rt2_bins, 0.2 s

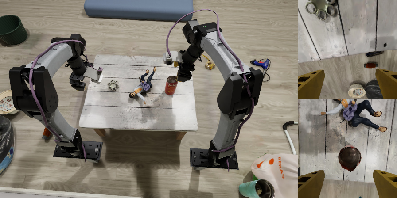R 345 -123 480, -4 35 -94, 100 10 -1, 74. L 311 314 407, 0 1 -100, -99 12 0, 78. Camera -138 -19 1137, 45 2 -89, 6 -100 1

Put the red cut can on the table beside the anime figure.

0 128 128 128 128 128 128 55 128 128 128 128 128 128 40
